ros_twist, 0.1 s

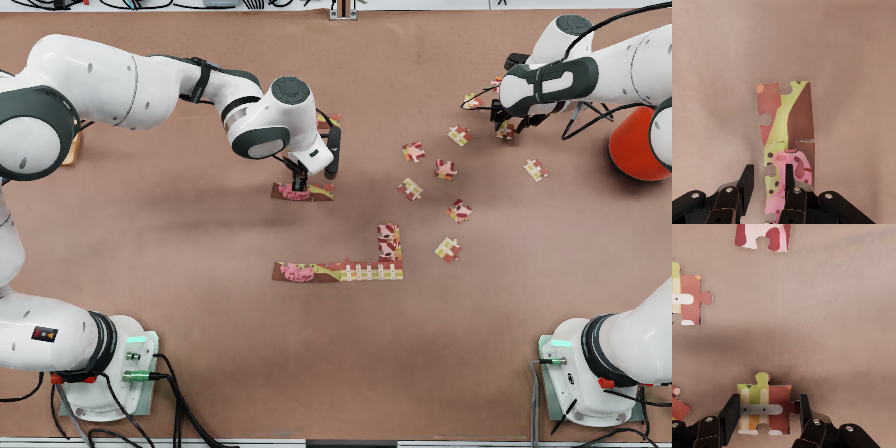R 565 -428 33, 0 0 -100, -15 -99 0, 54. L 410 110 25, -5 1 -100, -100 6 5, 30. Camera -87 6 1038, 35 2 -94, 1 -100 -2

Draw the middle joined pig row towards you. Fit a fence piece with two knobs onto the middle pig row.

right_twist: {linear: {x: 0.000, y: 0.000, z: 0.000}, angular: {x: 0.00, y: 0.00, z: 0.00}}
right_gripper: {position: 0.043}
left_twist: {linear: {x: -0.001, y: -0.002, z: -0.008}, angular: {x: 0.00, y: 0.00, z: 0.00}}
left_gripper: {position: 0.030}
